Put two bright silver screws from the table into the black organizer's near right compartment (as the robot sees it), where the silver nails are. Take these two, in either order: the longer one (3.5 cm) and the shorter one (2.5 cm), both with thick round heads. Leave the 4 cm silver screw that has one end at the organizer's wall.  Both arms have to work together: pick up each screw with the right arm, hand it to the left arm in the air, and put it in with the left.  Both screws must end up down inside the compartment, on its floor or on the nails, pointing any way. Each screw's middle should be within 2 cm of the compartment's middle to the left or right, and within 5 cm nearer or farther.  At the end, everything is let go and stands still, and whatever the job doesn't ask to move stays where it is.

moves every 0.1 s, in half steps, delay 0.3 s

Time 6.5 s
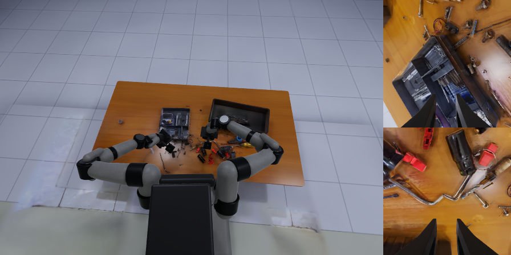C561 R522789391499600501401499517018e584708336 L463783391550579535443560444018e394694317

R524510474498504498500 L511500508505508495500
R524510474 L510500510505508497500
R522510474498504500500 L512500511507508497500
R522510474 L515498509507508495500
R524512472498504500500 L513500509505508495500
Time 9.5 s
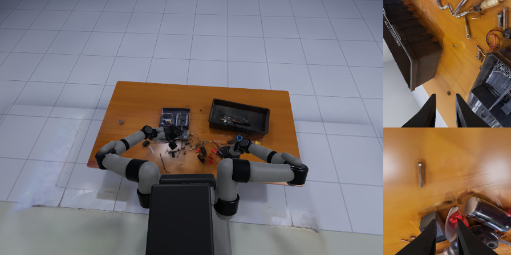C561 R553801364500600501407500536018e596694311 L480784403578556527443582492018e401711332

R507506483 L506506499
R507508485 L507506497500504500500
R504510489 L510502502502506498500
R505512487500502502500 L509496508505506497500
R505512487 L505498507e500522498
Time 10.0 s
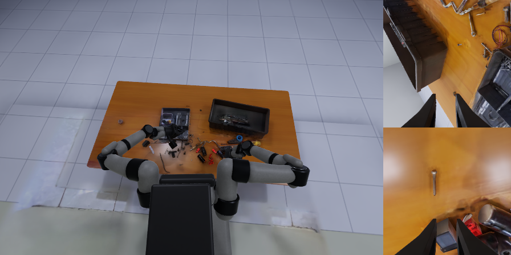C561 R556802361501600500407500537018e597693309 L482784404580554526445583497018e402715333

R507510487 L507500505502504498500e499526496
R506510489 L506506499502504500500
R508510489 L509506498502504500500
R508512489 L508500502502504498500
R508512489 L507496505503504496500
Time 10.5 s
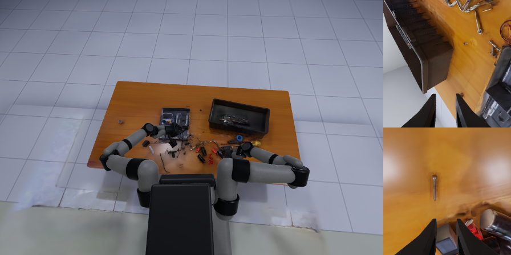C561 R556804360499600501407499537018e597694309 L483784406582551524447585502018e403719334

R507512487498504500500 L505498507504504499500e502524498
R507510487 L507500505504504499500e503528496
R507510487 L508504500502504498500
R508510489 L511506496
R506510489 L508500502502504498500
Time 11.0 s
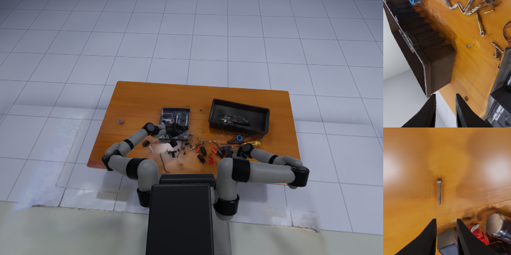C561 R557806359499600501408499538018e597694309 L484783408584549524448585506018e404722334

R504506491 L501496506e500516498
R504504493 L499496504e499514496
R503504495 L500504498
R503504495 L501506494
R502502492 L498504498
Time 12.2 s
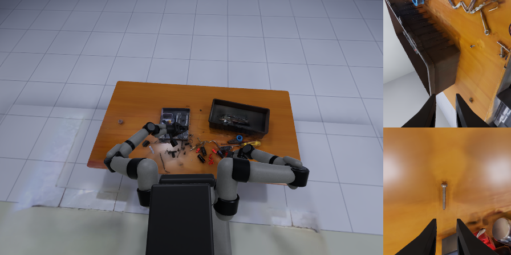C561 R558808358499600501408499539018e597694309 L486783408585548522450586509018e404726334

R501500496
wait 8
R498504498
R499508496
R499510496
R496510499
R498510502
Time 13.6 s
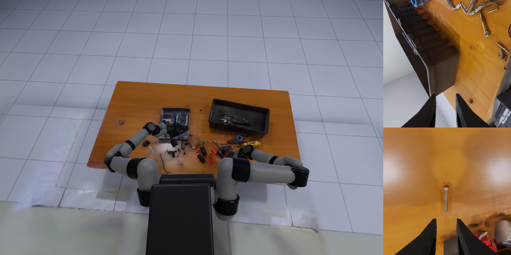C561 R559808357500600500408500539018e597695309 L486783407585548521449586509018e404726334

R500510500500502500500
R498510500
R496510499
R498510500
R498512500
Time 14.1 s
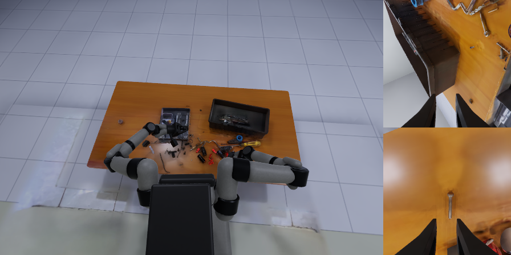C561 R559810356500600500408500540018e597695309 L486783407585548521449586509018e404726334

R498512502
R498510502
R497510504502502500500
R499510506
R499510504
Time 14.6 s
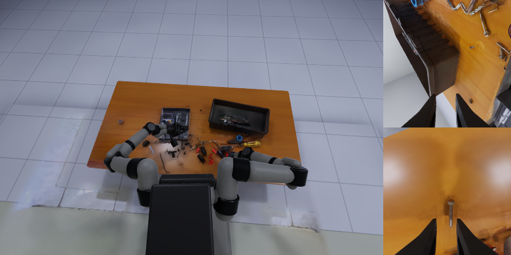C561 R559812356500600499408500540018e597697310 L486783407585548521449586509018e404726334

R499508506
R500508508
R500510510
R500510510
R500508512
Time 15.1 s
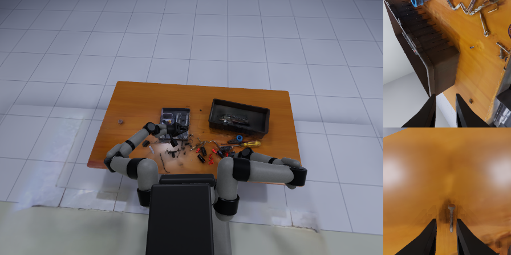C561 R559814356500600499409500541018e597698310 L486783407585548522449586509018e404726334

R500506512
R500508510
R500500500
R500500500500500500500
R500498502
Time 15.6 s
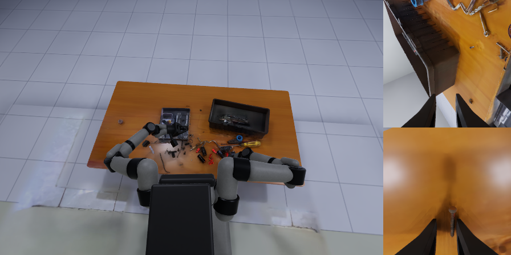C561 R559816356500600499409500541018e597700311 L486783407585548522449586509018e404726334

hold
R497494505
R496490511
R495492513
R495494513
R498498512
R496502507
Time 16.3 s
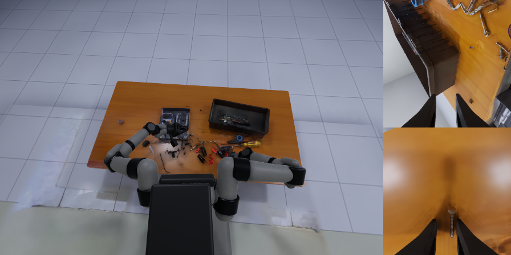C561 R559816356500600499409500541018e597700311 L486783407585548522449586509018e404726334

R497504505
R499504506
R500502508
R501502506
R501500506
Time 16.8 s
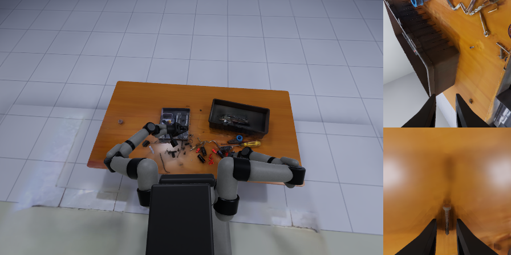C561 R558816357499600499409500541018e597700312 L486783407585548522449586509018e404726334

R499500506
R499500506
R499500506
R499500506
R499500506
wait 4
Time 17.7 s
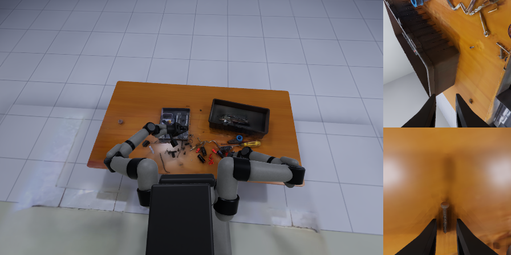C561 R558816358499600499409500541018e597700312 L486783407585548522449586509018e404726334

R502500500500500500481
R500500500500500500481
R500500498500500500494
hold
hold
hold
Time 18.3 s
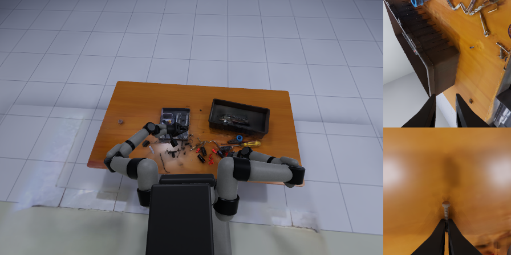C561 R558816358500600499409500541003e597700312 L486783407585548521449586509018e404726334

R498488500
R493476503501498504497
R493468505
R495464507501500504497
R493468507501500504497 Le500520492
R487472512503498507497 Le498522491
R482474517504498509497 L500504498
R478476520504498509497 L499508496
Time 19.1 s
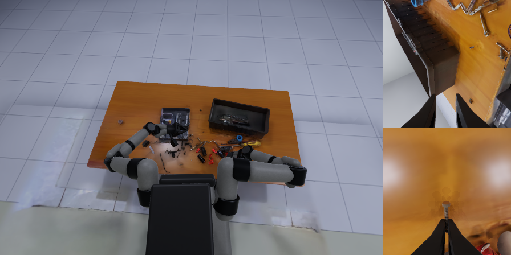C561 R558811358498600499408498540003e597697311 L486783407585548521449586509018e404727334

R476476520504498509497 L501504496
R474476517504496509497
R479480514502498509497 Le499518494
R478484516502498509497 Le500520492
R476488520504498509497 L500504498
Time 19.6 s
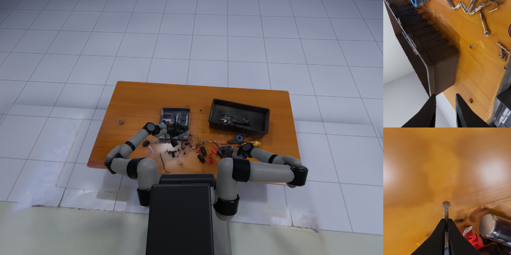C561 R554807362492600501408493539003e597696311 L486783407585548522449586509018e404729333

R471488523504496511497 L501504496
R469488522504496511497
R473488523504498511497
R473488523504498511497
R473490523504498511497 Le501516494
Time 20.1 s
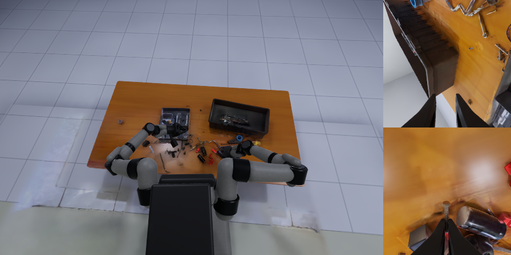C561 R550804365486599503408487537003e597696312 L486784407585548521449586508018e404731332

R478490520502498509497 Le501518494
R478492518502498509497 L502504498
R476490520504498509497 L505504497
R471490521504498511497 L504500499
R471490521502498511497
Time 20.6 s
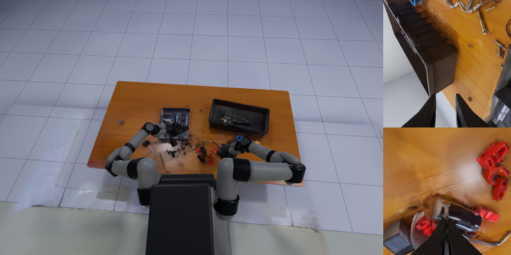C561 R544803369480598504409479535003e596698314 L485784407585549522449585508018e404733331

R473490523504498511497
R471490521504496511497
R471492521502496511497 Le503514496
R476492520502498509497 Le503514495
R474492517502498511497 L504502499
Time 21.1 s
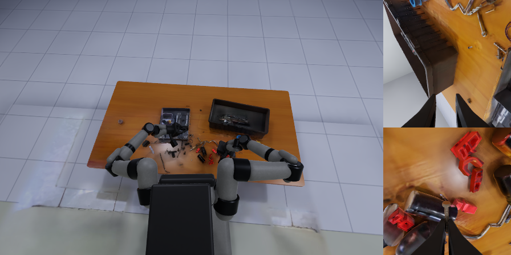C561 R539801374473596507410472533003e596700316 L485784407585549522449586508018e404733331

R472492517502498511497 L503504496
R471492521504498511497
R472492519504498511497
R474492517502498511497
R474492519502498511497
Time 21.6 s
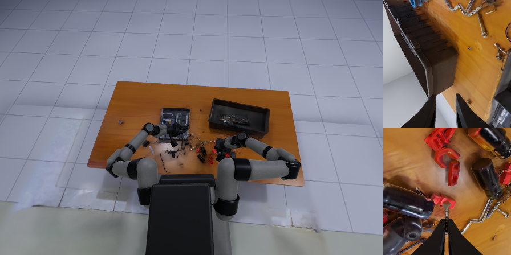C561 R533799379466594508411465530003e595703319 L486784407585548521449586508018e404735330

R471490521502498511497
R472492517502498511497
R473492515502496511497
R474492517502496511497
R472492519504498511497 Le503512496
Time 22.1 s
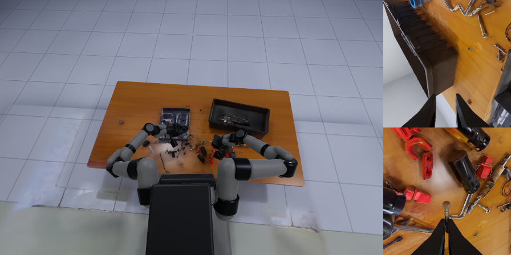C561 R527797384459590510414457527003e594706323 L486784407585549521449586508018e404735330

R472492519504498511497 Le503512496
R472492519502498511497
R473490521502498511497
R472490519504496511497e494524509
R473492515502496511497e496524507
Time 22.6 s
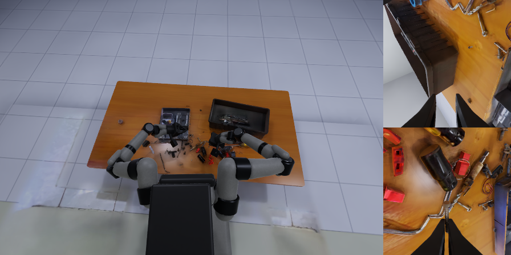C561 R521796389452587511417451525003e592710325 L486784407585548522449586508018e404736330

R475496513500498510497
R475496513502498511497
R474490519504498511497
R472490519504496511497
R472492519502496509497
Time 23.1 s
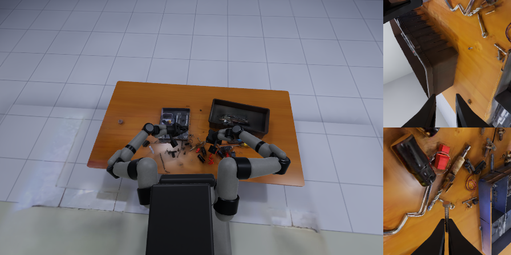C561 R516794393445583512420444522003e590715328 L486784407585548521449586508018e404736330

R472492517502498509497
R472490519502498511497
R476490518502498511497
R476492518502498509497
R475492515504496509497
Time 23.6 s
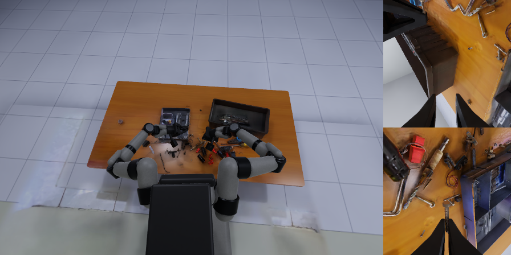C561 R510792398439578512424438519003e588719331 L486784407585548521449586508018e404736330

R474490519504496511497
R474492519502496511497
R472492519502498511497
R470490516504498511497
R472490517504496511497
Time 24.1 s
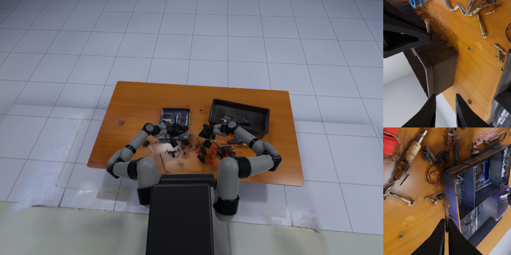C561 R505791402434574513428433517003e585722334 L486784407585548521449586508018e404736330

R476492516502496509497 Le503510496
R478492516502498509497 Le503510496
R477490512502498509497
R481492513502498509497
R484494511503498507497
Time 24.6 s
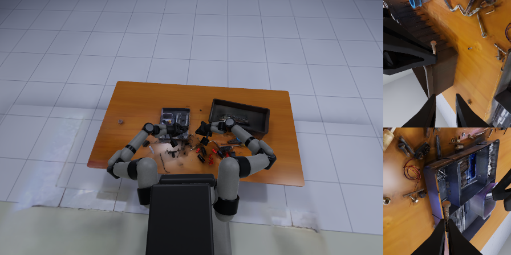C561 R499790406429569513433428514003e581726337 L486784407585549521449585509018e404737330

R485494511501498506497
R484494509501498506497
R486492509503498507497
R486492507
R489494506
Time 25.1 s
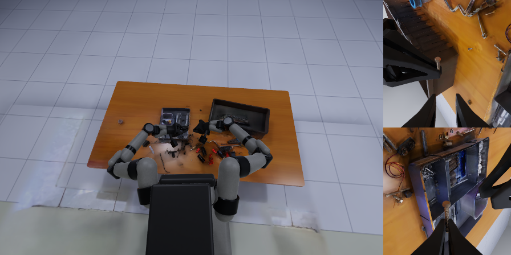C561 R496789409425565513436424512003e578728339 L486784407585548521449586508018e405738329

R489494506501498504497
R491494506
R492494509501500504497
R491494506501498504497
R491494506
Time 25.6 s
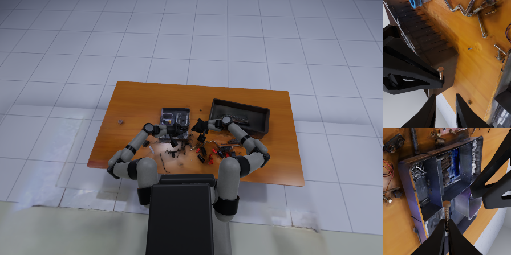C561 R493788411423563513438422511003e576730341 L486784407585548521449586508018e405738329

R489494506501498504497
R489494506503498507497
R490494508503500507497
R491496506
R493496505
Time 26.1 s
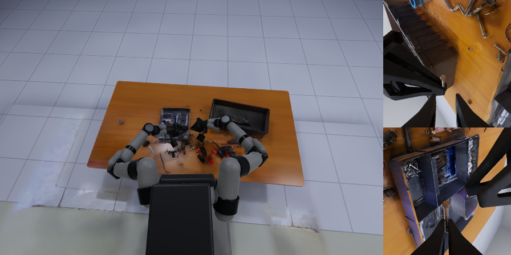C561 R491787412422561513440421510003e574731342 L486784407585548521449586508018e405738329

R495494503
R498496502
R500496502
R500496502
R500496502
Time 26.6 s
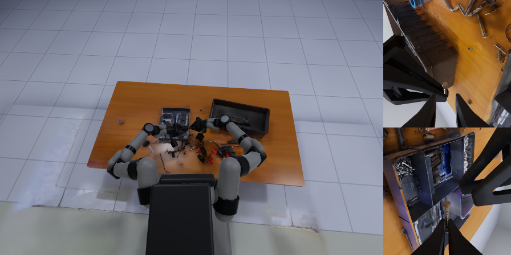C561 R490787413421559513441420509003e573732343 L486784407585548521449586508018e405738330

R498496502
R500496502
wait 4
L508506502
L516508503
L516508503
L511510504
L507514505
L509512504
L506510501
L506510501
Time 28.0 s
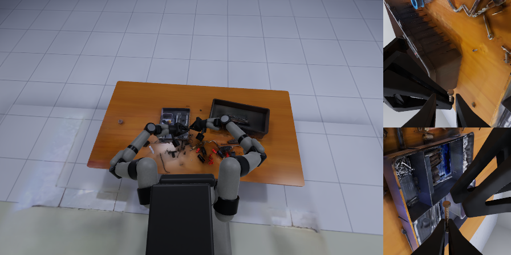C561 R490787413420559513442419509003e573732343 L489784407585548521449586510018e406739330

L505512503
L509514504
L507512504
L504508503
L500506502
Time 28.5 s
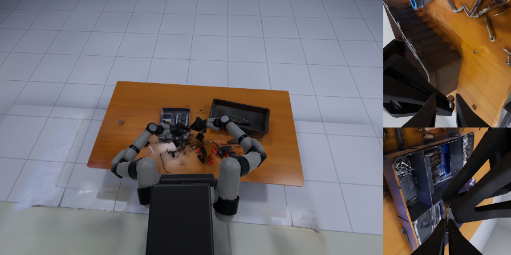C561 R490787413420559513442419509003e573732343 L491785408585548521449586510018e408740331

L500506502
L500506502
L500506502
L500506502
L498506502
L498504502
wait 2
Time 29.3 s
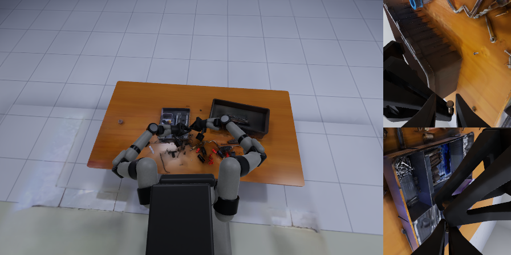C561 R490787413420559513442419509003e573732343 L492786408585548521449586509018e408741331

L498502502498498500482
L500502500498500500482
L500498500500500500493
L502498498500500500495
L502498498500500500495
L500498500500500500495
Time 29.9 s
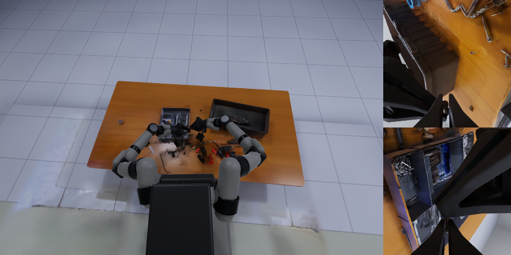C561 R490787414420559513442419509003e573732343 L492787408585549521449585509006e409741331

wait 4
R500500500500500500517
R500500500500500500517
R502498498500500500513
R504496499
R515494495498502498500 L497506504498500510495
R520488490496504497500 L493512507496502520495
R528488491497506495500 L492508509495504524495
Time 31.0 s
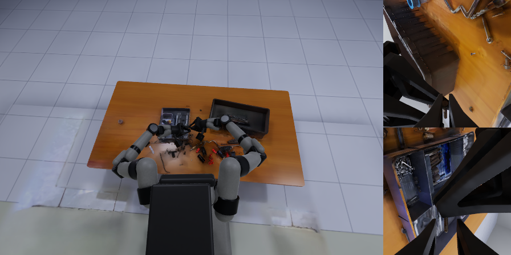C561 R490787414420559513442419509019e574732342 L492787408585549521449585508006e409741332

R531494490494512491500 L491504513497504524495
R526498483493516486500 L498506508497504524495
R525502476491516486500 L497510504495504524495
R527504477489516485500 L495508505495504524495
R527504479489518485500 L495506507495504524495
